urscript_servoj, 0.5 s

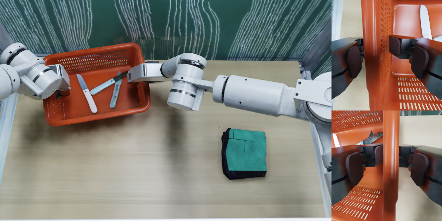R joints 9 99 -22 -63 -87 -45 -111, 675 56 96, 36 36 -86, 15 -93 -33, 16. L joints -50 88 72 -98 -142 37 -51, 618 348 96, 25 10 -96, 16 -99 -6, 15. Camera 64 -37 1216, 40 0 -92, -1 -100 0
servoj([0.1568, 1.7337, -0.3882, -1.1054, -1.5101, -0.7921, -1.9352]) # right
rq_move(216) # right
servoj([-0.8749, 1.5283, 1.2484, -1.7033, -2.4858, 0.6472, -0.8889]) # left
rq_move(217) # left

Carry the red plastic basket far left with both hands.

servoj([0.1032, 1.7760, -0.3021, -1.0053, -1.5312, -0.8435, -2.0115]) # right
rq_move(217) # right
servoj([-0.8888, 1.5256, 1.2829, -1.7236, -2.4816, 0.6470, -0.8949]) # left
rq_move(218) # left
